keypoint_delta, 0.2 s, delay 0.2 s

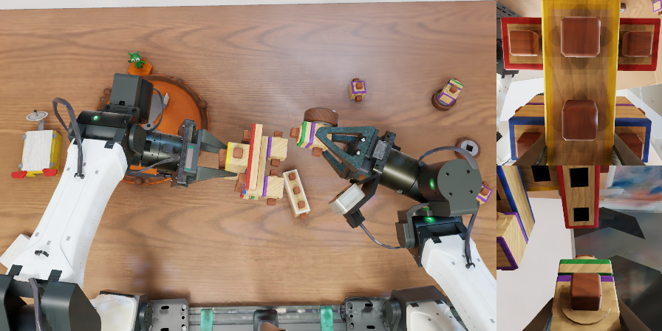R 107 572 238, -91 -12 39, 8 -99 -12, 31. L -30 636 220, 94 35 -5, 11 -15 98, 31. Camera 887, 0 95 32, 100 0 0

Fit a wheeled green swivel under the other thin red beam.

R488501493499471486493533492 L500500500496505469503496530
